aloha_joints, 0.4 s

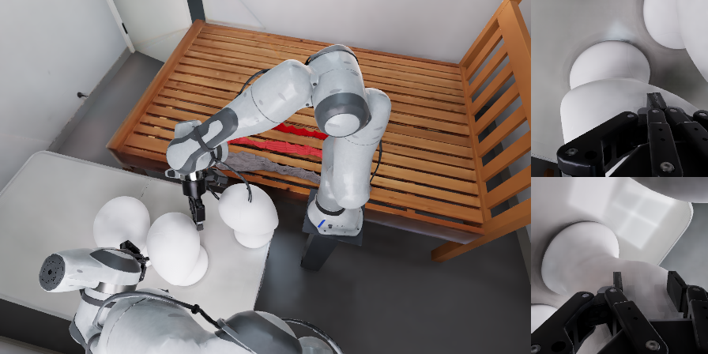R joints 21 2 -8 -137 51 122 -62, 426 -61 402, -19 63 -75, -59 53 60, 45. L joints 8 10 -24 -122 -20 133 138, 540 93 406, -3 -33 -94, 67 -71 23, 0. Camera 117 213 1290, 13 -50 -86, -97 -26 0
[0.137, 0.182, -0.411, -2.128, -0.357, 2.322, 2.414, 0.00, 0.362, 0.027, -0.147, -2.388, 0.883, 2.126, -1.081, 0.52]

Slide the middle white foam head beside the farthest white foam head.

[0.136, 0.188, -0.413, -2.139, -0.363, 2.333, 2.420, 0.00, 0.366, 0.045, -0.142, -2.384, 0.907, 2.141, -1.095, 0.51]
